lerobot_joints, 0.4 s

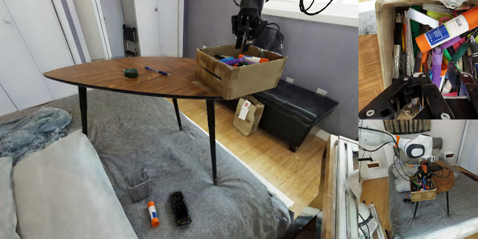R joints -18 -8 5 -124 2 116 -75, 498 -108 122, 0 0 -100, -89 46 0, 26. Camera 304 542 279, 46 -65 -60, -81 -59 2
{"j1.pos": -17.6, "j2.pos": -8.2, "j3.pos": 4.7, "j4.pos": -123.9, "j5.pos": 2.5, "j6.pos": 116.5, "j7.pos": -75.2, "grip.pos": 31}

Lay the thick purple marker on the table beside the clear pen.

{"j1.pos": -17.5, "j2.pos": -8.3, "j3.pos": 4.8, "j4.pos": -126.0, "j5.pos": 2.6, "j6.pos": 118.6, "j7.pos": -75.1, "grip.pos": 32}
